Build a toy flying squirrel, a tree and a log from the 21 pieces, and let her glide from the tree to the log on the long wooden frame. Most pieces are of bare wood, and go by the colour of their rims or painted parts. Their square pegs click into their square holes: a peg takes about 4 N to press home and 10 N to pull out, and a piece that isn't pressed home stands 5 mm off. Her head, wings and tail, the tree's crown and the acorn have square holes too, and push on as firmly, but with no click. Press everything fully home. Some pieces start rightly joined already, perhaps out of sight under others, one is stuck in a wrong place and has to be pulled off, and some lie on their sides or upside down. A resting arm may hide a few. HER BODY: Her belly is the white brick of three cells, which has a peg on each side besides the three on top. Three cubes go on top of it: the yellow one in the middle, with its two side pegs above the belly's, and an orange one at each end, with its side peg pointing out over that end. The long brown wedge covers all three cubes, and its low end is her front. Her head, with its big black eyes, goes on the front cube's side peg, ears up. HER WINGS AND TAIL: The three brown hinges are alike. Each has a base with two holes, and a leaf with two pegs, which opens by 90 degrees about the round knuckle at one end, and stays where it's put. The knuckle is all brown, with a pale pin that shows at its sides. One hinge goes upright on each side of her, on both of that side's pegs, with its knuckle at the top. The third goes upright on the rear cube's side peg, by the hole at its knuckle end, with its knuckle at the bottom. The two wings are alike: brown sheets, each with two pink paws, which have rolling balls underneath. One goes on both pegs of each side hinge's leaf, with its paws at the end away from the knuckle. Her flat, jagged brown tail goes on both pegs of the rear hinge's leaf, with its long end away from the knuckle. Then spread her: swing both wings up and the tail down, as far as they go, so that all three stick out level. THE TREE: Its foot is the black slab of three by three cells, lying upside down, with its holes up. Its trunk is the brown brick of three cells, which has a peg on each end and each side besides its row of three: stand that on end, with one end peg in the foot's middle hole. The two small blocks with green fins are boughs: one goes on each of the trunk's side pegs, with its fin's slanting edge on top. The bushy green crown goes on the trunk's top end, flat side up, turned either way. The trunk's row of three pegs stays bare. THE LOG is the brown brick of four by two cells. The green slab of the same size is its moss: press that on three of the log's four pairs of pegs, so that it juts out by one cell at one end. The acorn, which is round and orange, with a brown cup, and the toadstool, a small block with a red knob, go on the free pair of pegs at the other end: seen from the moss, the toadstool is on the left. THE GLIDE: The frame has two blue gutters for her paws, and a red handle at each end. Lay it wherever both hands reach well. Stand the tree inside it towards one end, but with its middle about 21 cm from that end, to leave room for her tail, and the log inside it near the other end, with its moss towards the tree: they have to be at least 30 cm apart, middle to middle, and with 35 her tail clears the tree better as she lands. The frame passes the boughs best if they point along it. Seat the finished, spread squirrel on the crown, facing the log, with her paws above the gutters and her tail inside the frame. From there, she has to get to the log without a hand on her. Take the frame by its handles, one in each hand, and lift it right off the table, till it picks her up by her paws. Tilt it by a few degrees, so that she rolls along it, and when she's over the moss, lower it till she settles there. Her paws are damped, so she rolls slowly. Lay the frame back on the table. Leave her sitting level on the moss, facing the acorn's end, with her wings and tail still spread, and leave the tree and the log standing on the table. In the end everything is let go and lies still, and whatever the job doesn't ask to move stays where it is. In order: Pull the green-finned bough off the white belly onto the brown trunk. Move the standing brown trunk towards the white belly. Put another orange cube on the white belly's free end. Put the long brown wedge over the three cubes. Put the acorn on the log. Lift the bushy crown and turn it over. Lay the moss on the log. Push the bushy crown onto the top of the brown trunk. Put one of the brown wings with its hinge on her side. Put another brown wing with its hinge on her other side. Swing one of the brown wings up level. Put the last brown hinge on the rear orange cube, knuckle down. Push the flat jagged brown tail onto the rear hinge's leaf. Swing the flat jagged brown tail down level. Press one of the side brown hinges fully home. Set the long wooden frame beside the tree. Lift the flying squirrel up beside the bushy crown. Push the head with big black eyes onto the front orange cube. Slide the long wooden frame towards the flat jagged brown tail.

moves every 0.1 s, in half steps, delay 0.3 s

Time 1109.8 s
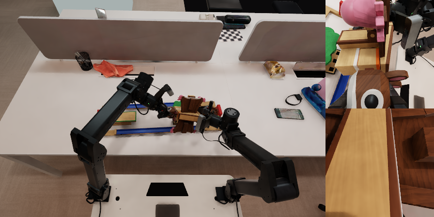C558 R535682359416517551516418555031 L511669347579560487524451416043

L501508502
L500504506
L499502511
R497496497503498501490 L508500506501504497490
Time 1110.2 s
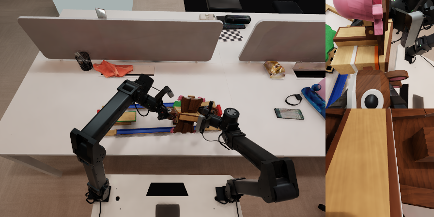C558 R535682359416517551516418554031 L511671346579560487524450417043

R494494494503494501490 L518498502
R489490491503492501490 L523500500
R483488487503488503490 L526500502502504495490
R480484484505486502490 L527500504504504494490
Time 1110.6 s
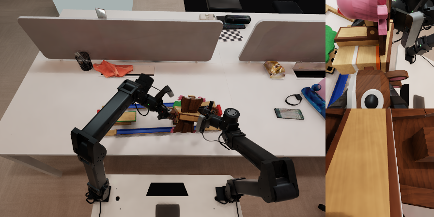C558 R536681360416517552517417554031 L512671347579560486523450416043

R479482482505486502490 L523500505504504494490
R479484482505486502490 L518500504504504494490
R479486482505486502490 L516500503502504495490
R479486482505486502490 L516500503502504495490
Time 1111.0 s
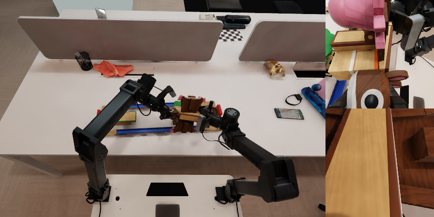C558 R535681360416516551517417553031 L514671347579559486522450416043

R479484482505486502490 L516500503504504494490
R484488484503488503490 L514500504502504495490
R487492486501490502490 L509498501501502497490
R490494489501492502490 L504498501
R492498490499494503490 L500500500500502500490
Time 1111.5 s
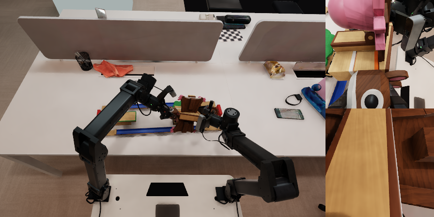C558 R536681360416516552517417553031 L514671347579559486523451416043

R493500492 L499500498
R496500495498496501490 L497500499498500501490
R496500495
R496500493
R496500493
R496500493
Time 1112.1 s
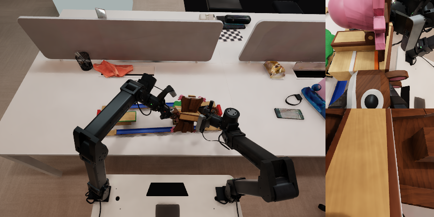C558 R536681360416516552517417553031 L514671347579559486523450416043

R496500495
R496500495
R496500495
R497498497
R499498496
R499498496
hold
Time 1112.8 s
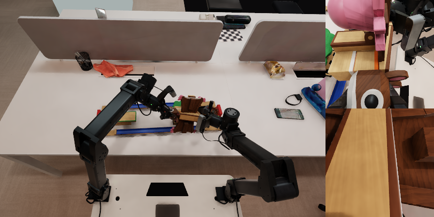C558 R535682360416517551517418554031 L514671347579560486523450417043

hold
R497498499 L500500500500500500522
R498498501500500500490 L499502498500500500522
L499502498500500500519
R506498511502508499490 L499504496
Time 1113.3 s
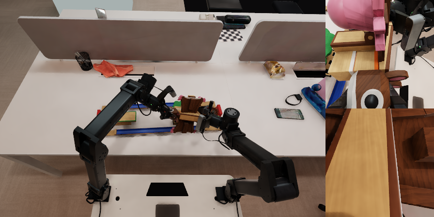C558 R535682359416517551516418554031 L514671347579559485523450417044

R506500511502508499490 L485492499
R505498509502506499490 L471484502
R504498505 L454472501
R503500503 L443470500497500503500
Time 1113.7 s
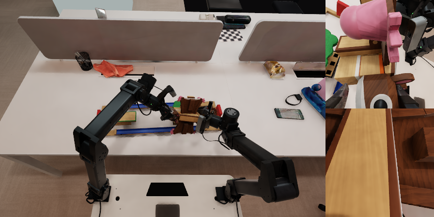C558 R535681359415517549516418555031 L514671347579559486522451416063

L434478504498494507500
L427490508499488511500
L444496504499488509500
R500496517493502498490 L441502506502484512500
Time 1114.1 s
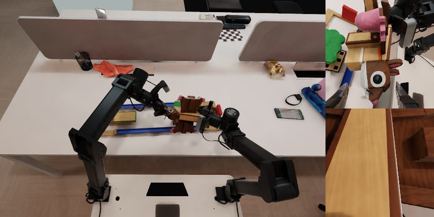C558 R535681359415516551516417554031 L504664350580559489524452416063

R496490533486502496490 L433512508503478514500
R496490537484502497490 L432516511503476516500
R495494542477500493490 L432518511503474516500
R492494549470498491490 L427520510503472516500
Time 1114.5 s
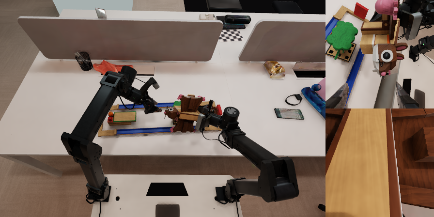C558 R535680361416517551516418555031 L494663352578562496533454417063

R493494542474498492490 L435518507503476514500
R495502534471498491490 L434518506505474513500
R495502534467498490490 L429522503503472514500
R495500527471498491490 L436520503503474514500
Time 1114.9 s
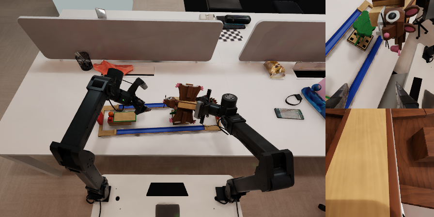C558 R534676371417527549514425565031 L481665354572568511549461422063

R495504516470496491490 L436522499503474514500
R494506513465494491490 L429524497503470514500
R494506508470494493490 L438520498500474513500
R494510500470492493490 L437522494500474513500
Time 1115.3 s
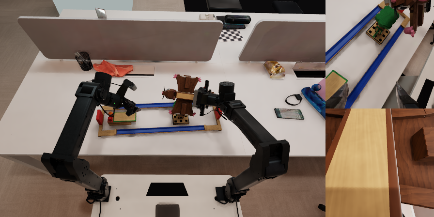C558 R534675379420539545511437576031 L469668355565572524563467429063

R494510496466490493490 L431528490501470515500
R495508491470492493490 L440522491500474513500
R496512482468492494490 L439522489502472512500
R495512480464490493490 L429528484503468514500
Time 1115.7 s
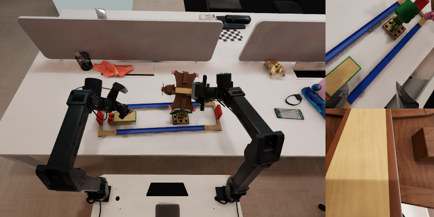C558 R534676384423553535507452588031 L456672354553576537577475441063

R495510479469490496490 L440524487500474513500
R495516468465490495490 L450520490499478511500
R497516465461488497490 L453524486499478509500
R495512466470490500490 L464518487498482507500
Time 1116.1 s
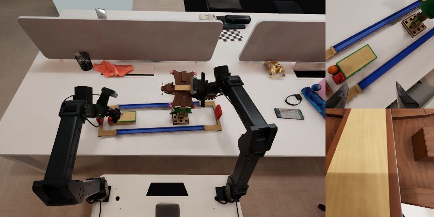C558 R534678385426563524503468595031 L445674352541578548587482454063

R497520461470490500490 L481510494498490505500
R496518463470490500490 L492508496497494503500
R496520463468490500490 L494508496
R495514466475492502490 L494508496
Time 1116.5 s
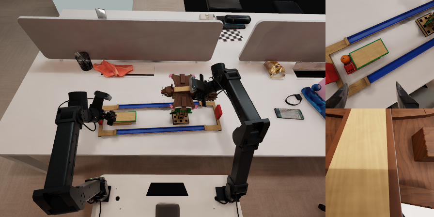C558 R535681383429569512500482598031 L440676350535578551591486461063

R493508468483494506490 L494508496
R491506474487494506490 L497506497
R490508476488494508490 L499504496
R490508478490494508490
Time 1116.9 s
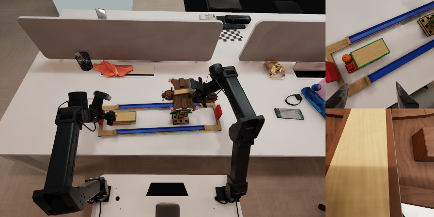C558 R536686380431573502497494600031 L439677350533579552591486462063

R490510478488494508490
R490506478490494508490
R490502478490496508490
R489498480490496508490
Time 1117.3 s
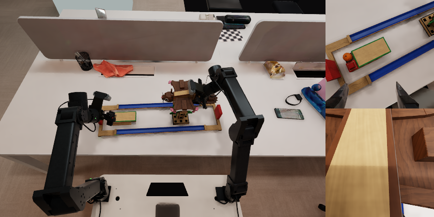C558 R536689380432573500496496600031 L439677350532579552592486463063

R489492480492496509490
R489492480492496509490
R489492480492496509490
R490490478492496509490
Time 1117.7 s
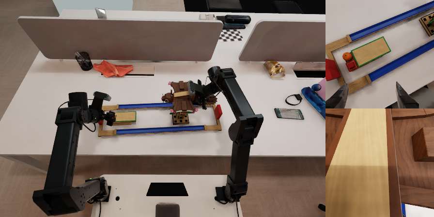C558 R536690380432573500496497600031 L439677350532580551592486463063

R489490480492496509490
R491490486496496506490
R494490494
R497494499
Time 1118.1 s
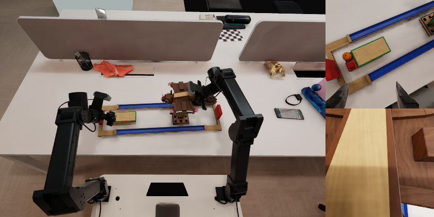C558 R535690378431572497496500600031 L439677350532580551592486463063

hold
hold
hold
R502506499
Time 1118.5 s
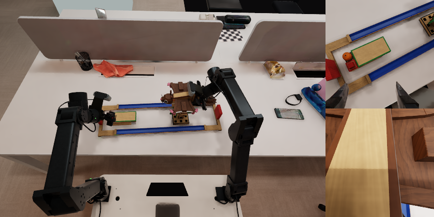C558 R535689377430571496494500600031 L439677350532580551592486463063

R502514499499500503490
R503512501
R501508504
R501508502
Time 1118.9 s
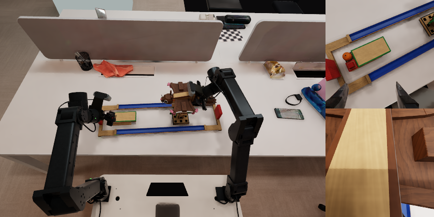C558 R535690377429571495494501600031 L439677350532580551592486463063

R500512500
R501510502
R501506502
R501506502
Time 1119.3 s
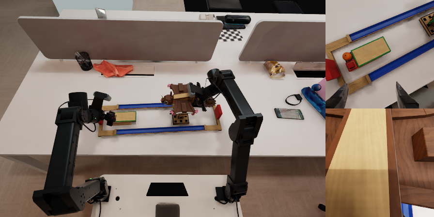C558 R535692377428570495494501600031 L439677350532580551592486463063

R503506501
R503506501
R503506501
R503506501
R503506501
R503506501
R503506501
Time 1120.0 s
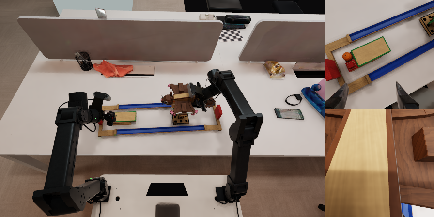C558 R535692377428569495494501600031 L439677350532580551592486463063

R503506501
R503504501
R503504501
R503504501
R501504502
R501504502
R503504501
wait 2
R500502500499500498523 L485514512499492503479
R500498500500502500523 L469526521496484506479
R502498499500502500519 L452536531492478509487
R503500497 L443540537493474511500
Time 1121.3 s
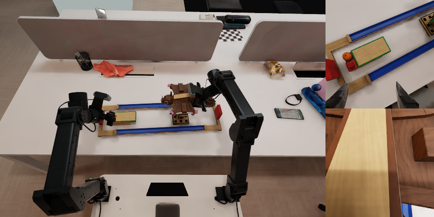C558 R535692377428569496494500600034 L438678350532580551592486464055

R504498494 L455530528496478508500
R515488495 L454530526496478508500
R524476496 L446536527495474510500
R524478496 L453532523494478508500
